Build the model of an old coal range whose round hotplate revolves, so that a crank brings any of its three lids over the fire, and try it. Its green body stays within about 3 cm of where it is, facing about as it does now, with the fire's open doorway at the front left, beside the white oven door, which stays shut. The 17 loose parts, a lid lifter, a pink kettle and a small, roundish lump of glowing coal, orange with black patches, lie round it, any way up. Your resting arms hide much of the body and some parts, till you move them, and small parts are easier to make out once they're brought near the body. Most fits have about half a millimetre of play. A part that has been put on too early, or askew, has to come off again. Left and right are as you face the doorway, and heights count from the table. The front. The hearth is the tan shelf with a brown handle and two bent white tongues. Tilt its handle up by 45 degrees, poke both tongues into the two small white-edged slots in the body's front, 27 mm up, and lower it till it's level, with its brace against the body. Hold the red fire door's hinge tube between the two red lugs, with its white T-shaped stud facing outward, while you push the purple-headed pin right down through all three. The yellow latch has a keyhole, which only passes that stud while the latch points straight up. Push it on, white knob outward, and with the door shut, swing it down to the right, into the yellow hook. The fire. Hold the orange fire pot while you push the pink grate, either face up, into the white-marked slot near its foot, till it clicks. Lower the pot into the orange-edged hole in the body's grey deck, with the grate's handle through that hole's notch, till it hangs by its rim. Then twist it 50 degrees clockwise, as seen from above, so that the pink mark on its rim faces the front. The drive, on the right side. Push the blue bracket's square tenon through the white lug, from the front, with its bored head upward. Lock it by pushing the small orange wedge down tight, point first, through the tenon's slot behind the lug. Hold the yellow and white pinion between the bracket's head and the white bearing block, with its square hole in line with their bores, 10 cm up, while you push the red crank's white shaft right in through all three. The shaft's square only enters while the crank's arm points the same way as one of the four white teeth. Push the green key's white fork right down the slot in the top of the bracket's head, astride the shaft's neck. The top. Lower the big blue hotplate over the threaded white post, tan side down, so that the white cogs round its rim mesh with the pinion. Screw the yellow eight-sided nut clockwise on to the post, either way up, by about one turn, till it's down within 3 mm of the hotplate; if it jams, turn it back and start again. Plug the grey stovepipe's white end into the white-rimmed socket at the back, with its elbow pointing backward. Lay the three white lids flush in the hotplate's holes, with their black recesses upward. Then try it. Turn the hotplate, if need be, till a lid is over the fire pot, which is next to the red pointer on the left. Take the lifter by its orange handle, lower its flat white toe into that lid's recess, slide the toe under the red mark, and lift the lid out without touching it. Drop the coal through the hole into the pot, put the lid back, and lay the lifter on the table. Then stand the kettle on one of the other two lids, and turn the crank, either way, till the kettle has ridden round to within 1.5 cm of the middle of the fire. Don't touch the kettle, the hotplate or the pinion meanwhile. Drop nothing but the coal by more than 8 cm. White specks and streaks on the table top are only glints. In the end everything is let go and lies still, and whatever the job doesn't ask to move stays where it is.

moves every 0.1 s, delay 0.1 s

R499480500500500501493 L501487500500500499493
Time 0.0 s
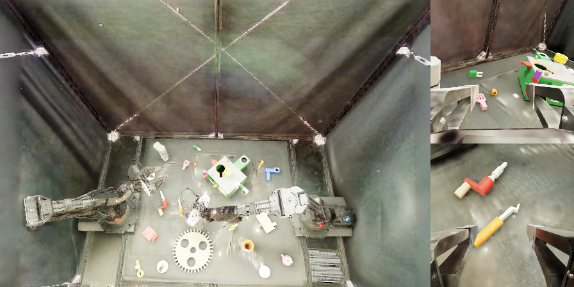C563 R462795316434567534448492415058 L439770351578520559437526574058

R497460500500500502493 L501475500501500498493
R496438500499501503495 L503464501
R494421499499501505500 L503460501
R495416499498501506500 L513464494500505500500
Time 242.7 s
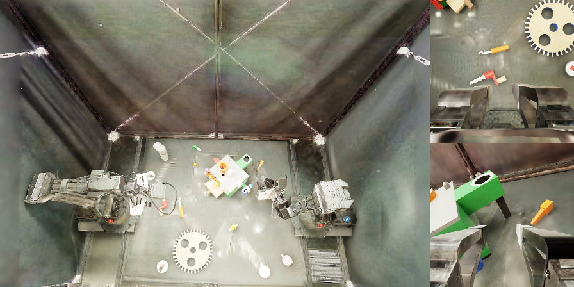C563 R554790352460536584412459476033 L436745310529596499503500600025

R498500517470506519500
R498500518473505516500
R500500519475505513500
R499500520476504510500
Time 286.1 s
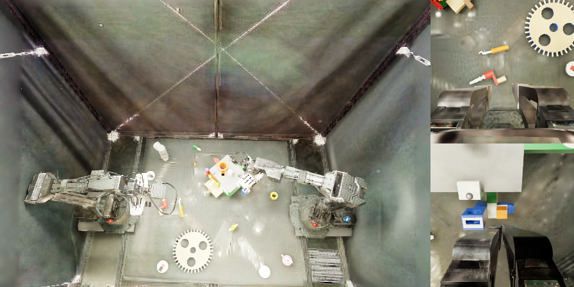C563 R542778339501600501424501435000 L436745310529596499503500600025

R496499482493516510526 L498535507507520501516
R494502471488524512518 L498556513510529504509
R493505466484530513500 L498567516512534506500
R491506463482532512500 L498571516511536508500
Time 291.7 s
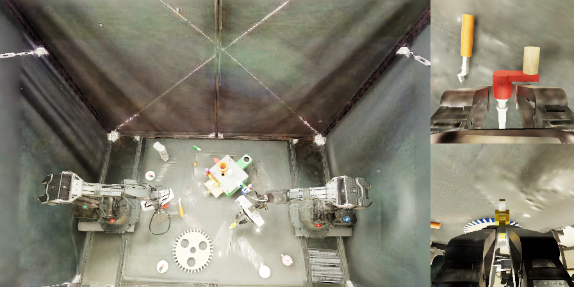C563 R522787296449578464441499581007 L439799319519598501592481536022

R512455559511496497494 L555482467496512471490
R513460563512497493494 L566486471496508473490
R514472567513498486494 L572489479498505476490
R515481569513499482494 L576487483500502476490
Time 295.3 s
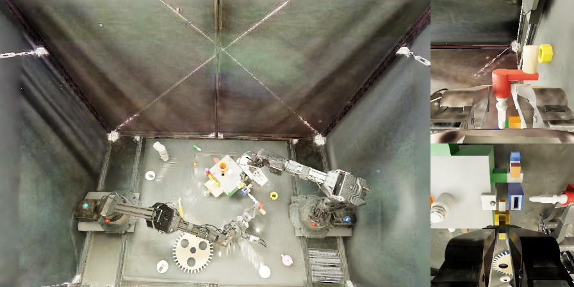C563 R531769336481597482434501575007 L550786316575500566501400498022

hold
R501505500500500499494
R502510499500500498494
R503512499
R504513499
R504512498
R504511498
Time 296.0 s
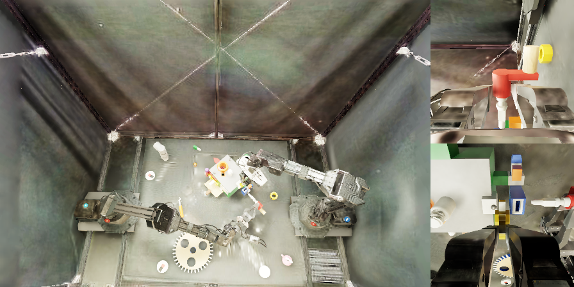C563 R531771337481597483435501576007 L550786316575500566501400498022

R504508498
R504506497
R504506497
R503506498
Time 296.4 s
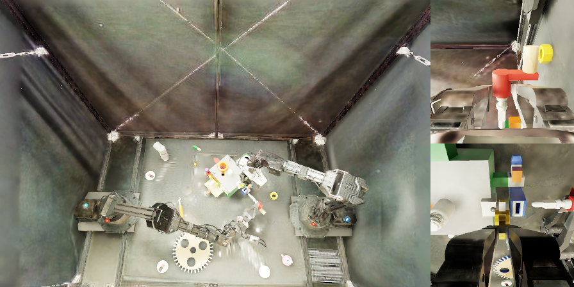C563 R532773337481597483435501576007 L550786316575500566501400499022

R503507497
R503506498
R501505499
R501503499
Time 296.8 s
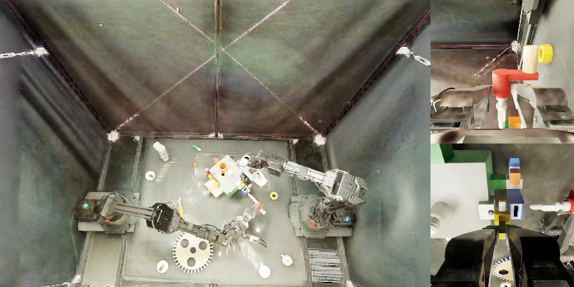C563 R532774337482597483435502576007 L550786316575500566501400499022

R501504499
R501504499
R501504499
R501504499
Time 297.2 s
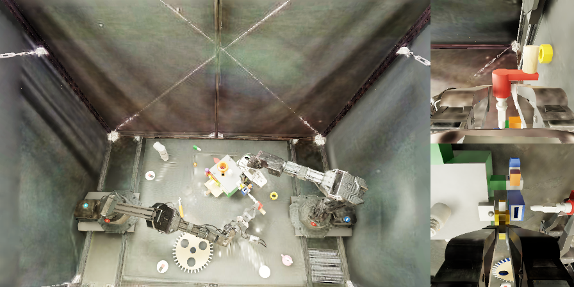C563 R532775337482597483435502576007 L550786316575500566501400499022

R501503499
R501503499
R501505499
R501506499
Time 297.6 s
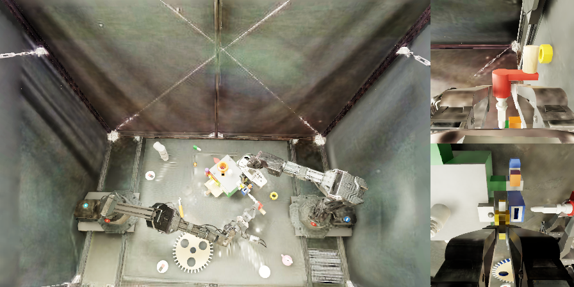C563 R532775337482597483435502576007 L550786316575500566501400499022

R500504499
R499502500500499500494
hold
hold
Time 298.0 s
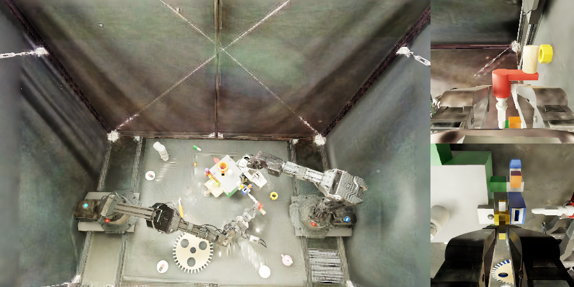C563 R532776337482597483435502576007 L550786316575500566501400499022

hold
hold
R500506499
R502512499500500499494
R503515498
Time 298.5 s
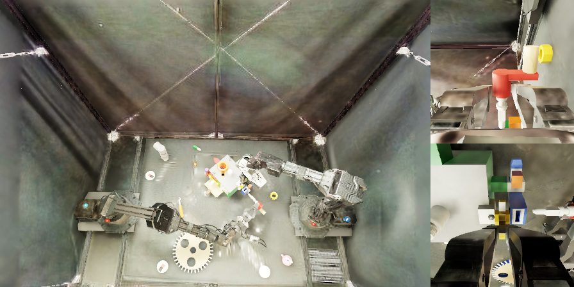C563 R532777337482597483434501575007 L550786316575500566501400499022

R502515498
R500509499
R499503499501500501494
hold
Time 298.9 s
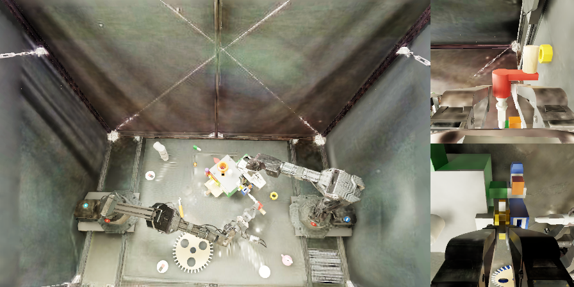C563 R532781337483597483435502576007 L550786316575500566501400499022

hold
R501499498
R500499498
R500498498
R500498499
hold
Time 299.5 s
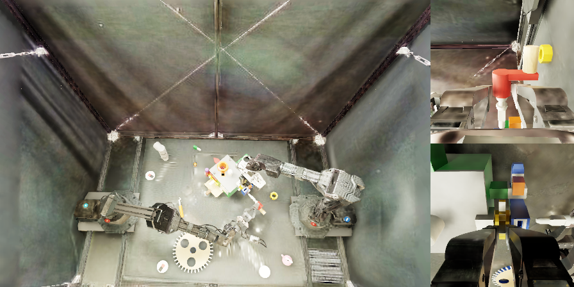C563 R532782337482597483435501576007 L550786316575500566501400499022

hold
hold
hold
hold
R499500500
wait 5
L498498502
L497496504
L495496506
L494498507
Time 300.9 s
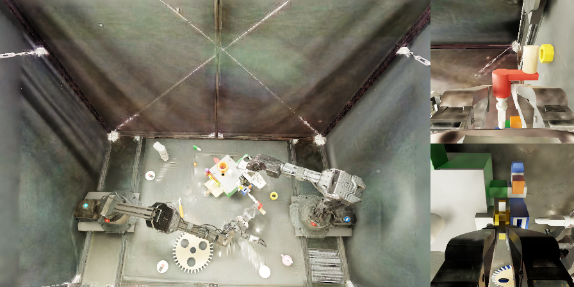C563 R532781337482597483435501576007 L550785316575500566501400499022

L493500509
L493501510
L493500511
L493500511500499500490
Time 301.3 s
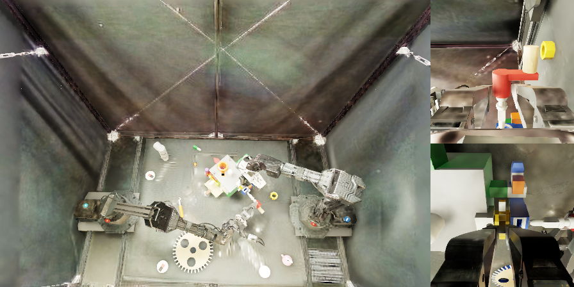C563 R532781337482597483435501576007 L548785318575500566501400499022

L493500511
L494501509
L495501508
L496502508
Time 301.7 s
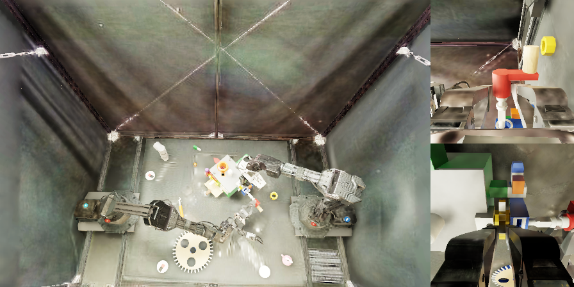C563 R532781337482597483435501576007 L547785319575500566501400499022

L496501507
L496501506
L497501506
L496501506
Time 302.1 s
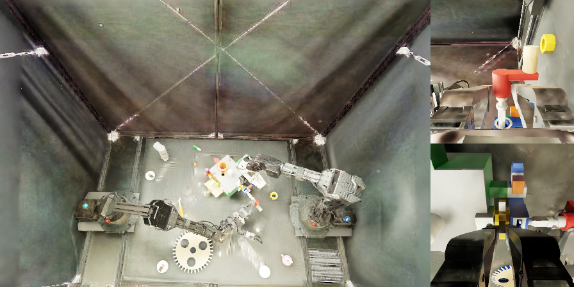C563 R532781337482597483435501576007 L546785320575500566500400499022

L496501507
L496500506
L497501506
L497501506
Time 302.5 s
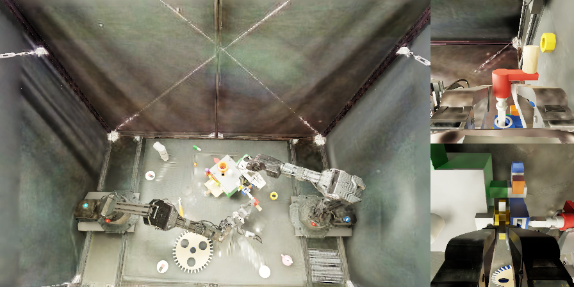C563 R532781337482597483435501576007 L546785320575500566500400499022

L497500506
L496500507
L497501505
L497501505
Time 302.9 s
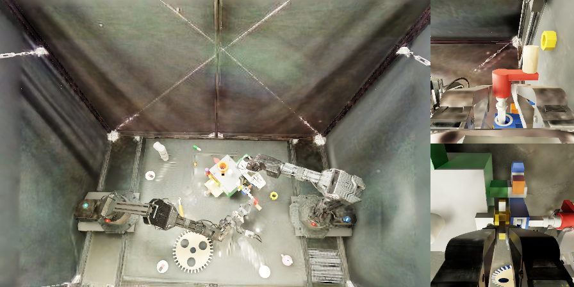C563 R532781337482597483435501576007 L545785321575500566500400499022

L497501504
L497500504
L497500504
L496499506
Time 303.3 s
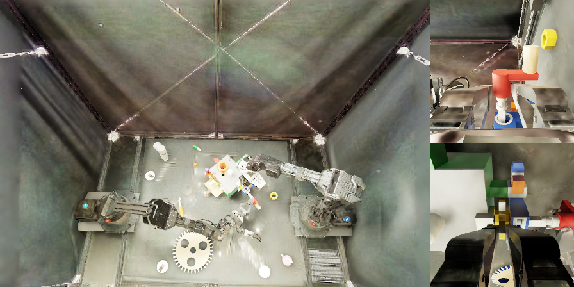C563 R532781337482597483435501576007 L545785322575500566500400499022

L496501507
L496503507
L497502507
L497502506
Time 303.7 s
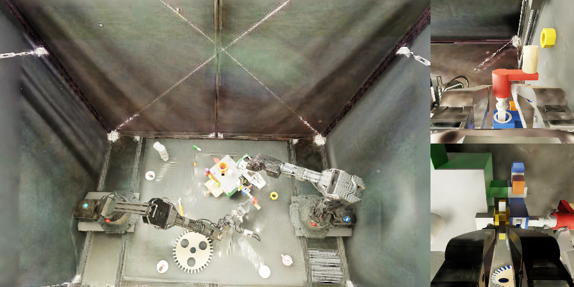C563 R532781337482597483435501576007 L544786322575500566500400499022

L498501504
L498502503
L498502503
L498502503
L499501502
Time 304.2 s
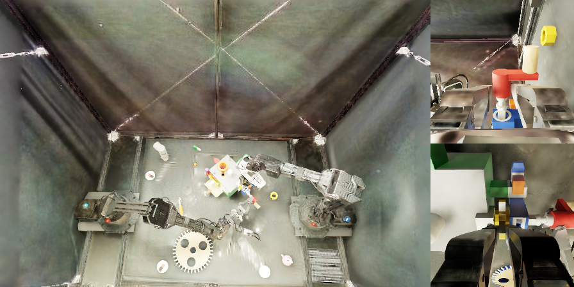C563 R532781337482597483435501576007 L544786323575500566500400499022

hold
hold
hold
hold
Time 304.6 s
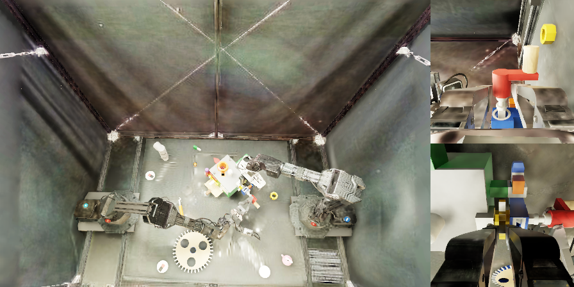C563 R532781337482597483435501576007 L544786324575500566501400499022

hold
L497498502
L495495505500500499490
L493496508
L493496510
L495499508
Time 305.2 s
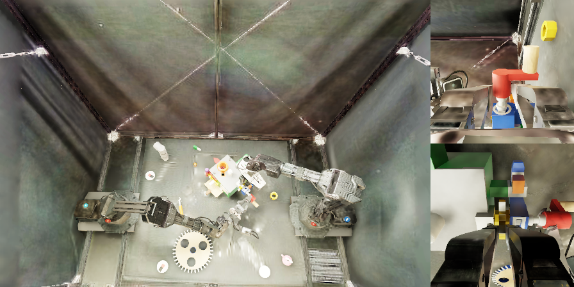C563 R532781337482597483435501576007 L542786325575500566500400499022

L497501506
L498501505
L499500503
L499500502
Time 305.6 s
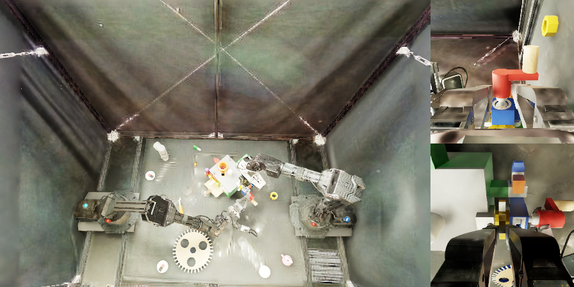C563 R532781337482597483435501576007 L541786327575499566500400499022

L499500502
L499501502
hold
R500501499499499500514
R500500500499500500511
R500500500500500500507
hold
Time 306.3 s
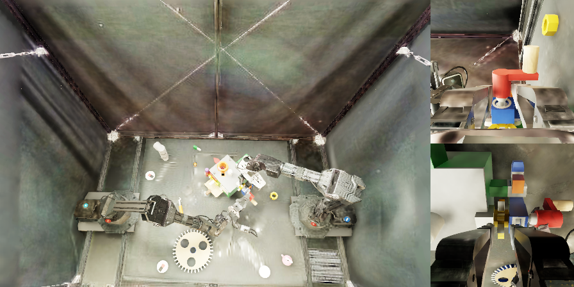C563 R532781337482597483434501575017 L541786327575499566500400499022

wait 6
L498498502
L496496505501499500490
L495496506
L495497507
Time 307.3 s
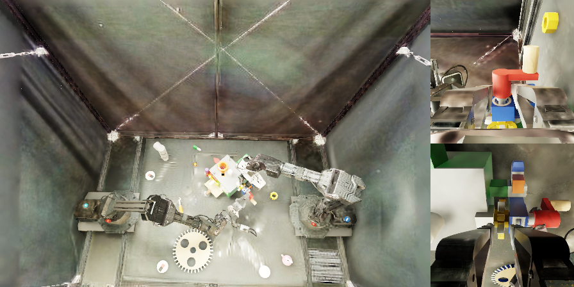C563 R532781337482597483434501575017 L540786328575499566500400498022

L497498507
L499500506
L499501504
L499501504
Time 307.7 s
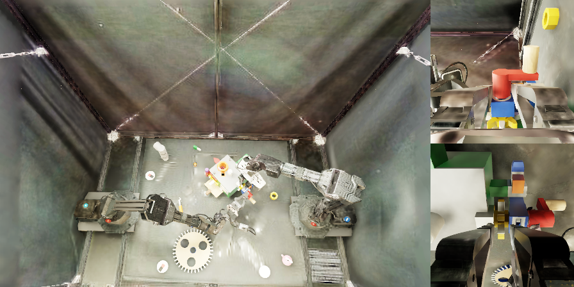C563 R532781337482597483434501575017 L539786329575499567500400498022

L499501504
L499501504
L500501504
L500501504
L499501504
L500500504
L499501503
L500501503
L500501503
L500501503
L500500503
L500500502
L500500500
R499494501500500501500 L500500501500500500514
R499487502501500502500 L500499501500500500514
R502479504 L497498498500500500511
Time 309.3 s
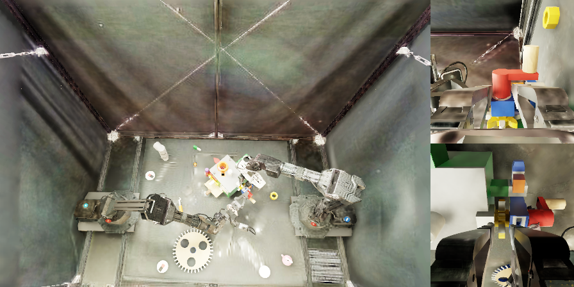C563 R532781337482597483434501575017 L539786329575498566500400497028

R504473505 L493496494
R506473505500500500500 L486498487
R508476504 L481498481
R506483503 L479501478
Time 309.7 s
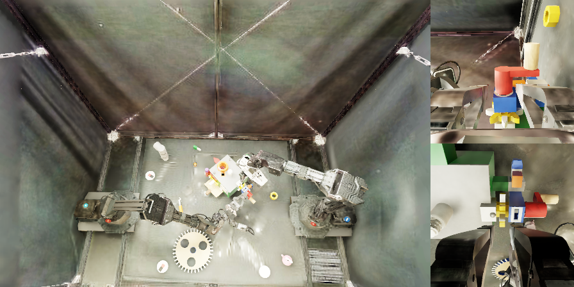C563 R533774338482597483434501575017 L536785329575498567500400497034

R504490502 L480502474
R501494501 L488501475
R501495501 L495501474499504499500
R501495501 L499500476499504499500
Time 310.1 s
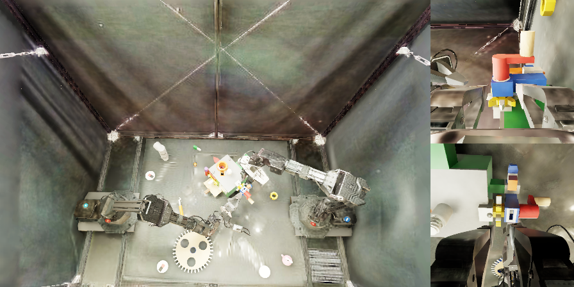C563 R534772338482597482434501575017 L530786328572498569500400497034

R501495501 L500499479499504500500
R501496501 L501499480500504500500
R500498501 L501499480500504500500
L501500483500503500500
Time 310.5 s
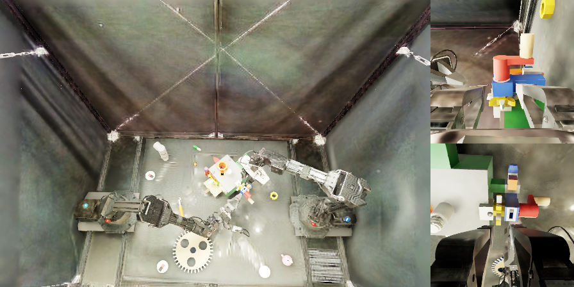C563 R534771338481597483434501575017 L530786326573498568500400497034

L500499489
L500500496
hold
hold
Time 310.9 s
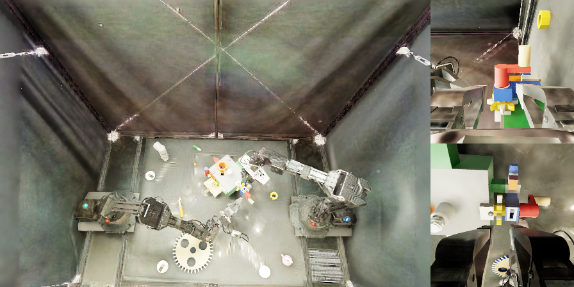C563 R534770338481597483434500575017 L530786322575498567500400498034

hold
R494494510505493504506 L492494500494504501500
R487487520510486508506 L484490499488509503500
R476492533514477510500 L474485497480514504500
R468501542517471509500 L466487498475516505500
R462512546518468507500 L460487498470516506500
